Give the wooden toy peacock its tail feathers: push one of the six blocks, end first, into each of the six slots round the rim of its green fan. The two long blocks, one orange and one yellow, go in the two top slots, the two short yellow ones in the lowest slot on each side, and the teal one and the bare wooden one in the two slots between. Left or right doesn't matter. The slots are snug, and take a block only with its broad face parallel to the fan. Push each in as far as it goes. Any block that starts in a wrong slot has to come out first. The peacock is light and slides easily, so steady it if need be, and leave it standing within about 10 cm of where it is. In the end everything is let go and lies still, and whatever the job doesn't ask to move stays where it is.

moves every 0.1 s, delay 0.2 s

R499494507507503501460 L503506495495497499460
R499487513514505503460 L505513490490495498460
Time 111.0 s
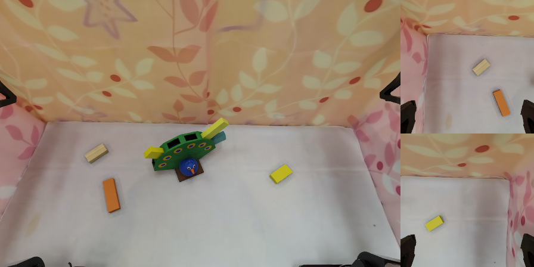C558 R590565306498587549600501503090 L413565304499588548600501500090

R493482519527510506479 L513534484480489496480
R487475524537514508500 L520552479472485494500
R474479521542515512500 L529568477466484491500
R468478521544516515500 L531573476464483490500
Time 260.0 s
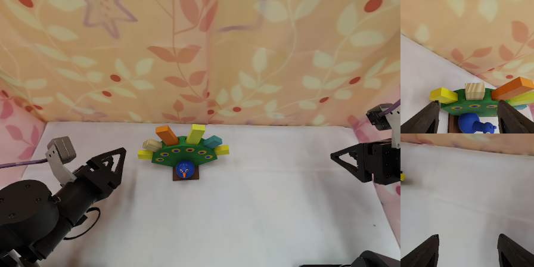C558 R576598294464579550593525527050 L458600295533534588573431499049

hold
hold
hold
hold
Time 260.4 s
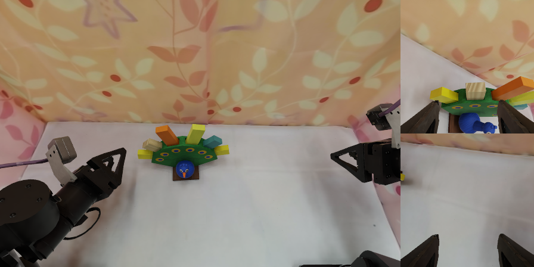C558 R576598294464579550593525527050 L458600295533534588573431500049

hold
hold
hold
hold
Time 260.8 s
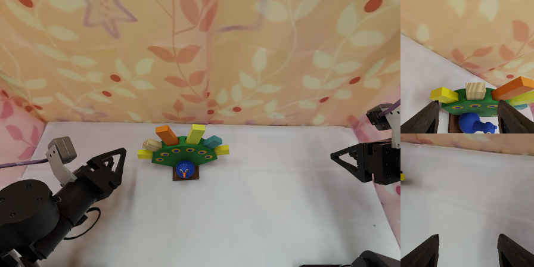C558 R576598294464579550593525527050 L458600295533534588573431500049

hold
hold
hold
hold
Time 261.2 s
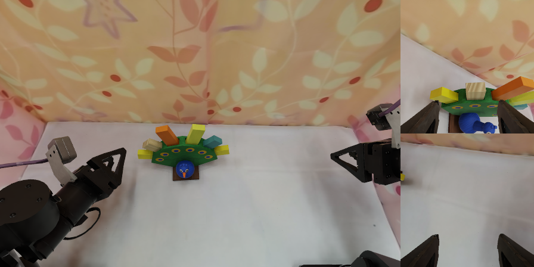C558 R576598294464579550593525527050 L458600295533534588573431500049

done
